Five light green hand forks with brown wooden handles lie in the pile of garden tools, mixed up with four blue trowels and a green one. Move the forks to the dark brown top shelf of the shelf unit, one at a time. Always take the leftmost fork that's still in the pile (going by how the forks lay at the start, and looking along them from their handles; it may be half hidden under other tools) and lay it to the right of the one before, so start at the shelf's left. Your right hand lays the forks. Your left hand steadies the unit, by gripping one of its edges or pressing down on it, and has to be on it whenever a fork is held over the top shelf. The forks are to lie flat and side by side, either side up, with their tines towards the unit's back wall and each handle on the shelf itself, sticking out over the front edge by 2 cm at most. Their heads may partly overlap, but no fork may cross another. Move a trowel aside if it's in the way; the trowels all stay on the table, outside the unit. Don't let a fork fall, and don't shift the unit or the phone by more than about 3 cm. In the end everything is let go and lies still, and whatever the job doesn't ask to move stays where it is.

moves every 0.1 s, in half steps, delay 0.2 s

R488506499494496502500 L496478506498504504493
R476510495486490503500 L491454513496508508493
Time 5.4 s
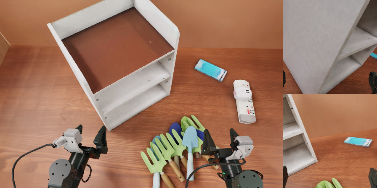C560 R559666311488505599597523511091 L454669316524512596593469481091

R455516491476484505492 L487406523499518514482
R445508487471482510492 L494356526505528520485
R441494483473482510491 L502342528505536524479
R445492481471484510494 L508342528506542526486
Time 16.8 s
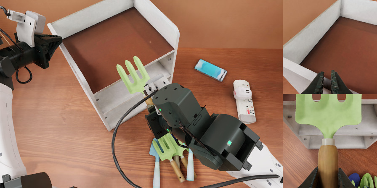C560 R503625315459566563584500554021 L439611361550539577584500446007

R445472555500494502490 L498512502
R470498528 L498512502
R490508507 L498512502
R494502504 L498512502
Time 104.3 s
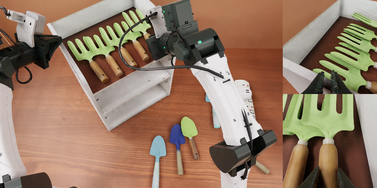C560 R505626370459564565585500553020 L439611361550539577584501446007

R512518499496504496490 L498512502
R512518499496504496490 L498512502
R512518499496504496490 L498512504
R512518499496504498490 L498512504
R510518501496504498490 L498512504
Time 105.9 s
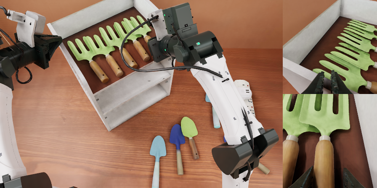C560 R506630372461565565586500552029 L439611361550539577584501446007

R490502503 L498512502
R492498502500498500510 L498512502
R494494502500498502510 L498512502
R492490502500498502516 L498512504
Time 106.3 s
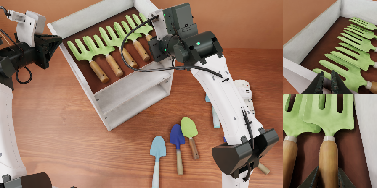C560 R506630372461565565586500551021 L439611361550539577584501446007

R492486498500498502511 L498512504
R492478496500498502505 L498512502
R494468494 L498512504
R496452494506498506500 L498512504
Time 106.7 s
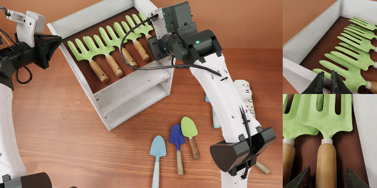C560 R507630373462566565586499551040 L439611361550539577584501446007

R498438494513498509500 L498512504
R501426486517498511500 L498512504
R505420476517496511500 L498512502
R515420457513496509500 L498502504
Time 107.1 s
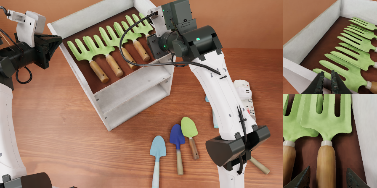C560 R506629373463567565586499551040 L439611361550539577584501446007

R524416440508496508500 L498492504
R544414405508496506506 L496470502
R559418380508498506506 L492454502
R566422362510496507511 L484438493
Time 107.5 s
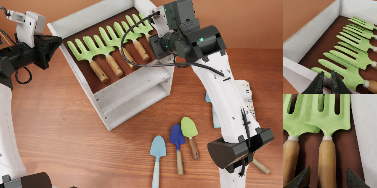C560 R509627369463568564586499550041 L439611360550541576584498446007

R566422358515496509509 L475422481512500503500
R540438401515494509500 L470414470516502505500
R515452445510494507500 L468414464518502505500
R499470478506492506500 L479434477518504505500
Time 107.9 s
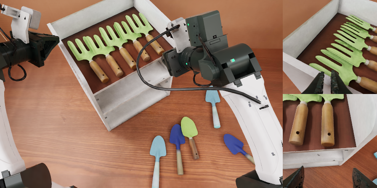C560 R520621350465568565587499549054 L438607357550545574584492447007

R495482488504492506500 L490452493518506505500
R493482488504492506500 L496466500514506503500
R493482486504494506500 L496472502512504503500
R495480488504494504500 L494470502512504503500
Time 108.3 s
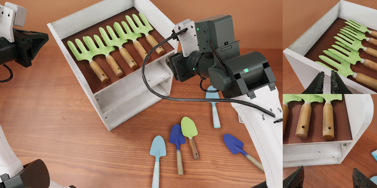C560 R521618347464566566587499549054 L435601353550544575585494447007

R497480490504496504500 L496468500512504503500
R499480490506498504500 L498476498510502503500
R502480492506498504500 L500488498506502502500
R502484494 L500494500
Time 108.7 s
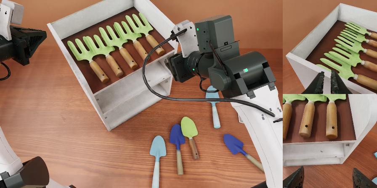C560 R520618346461566565586500551054 L434598354551542576584497446007

R502496498 L500494500
R500504504 L500496500
R500506504
R500506504
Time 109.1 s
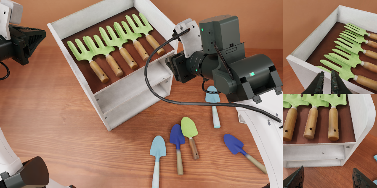C560 R520615345460563566585500552054 L434598354551541576583498445007

R500506504
R500506504
R500506502
R500506502
R500504502
hold
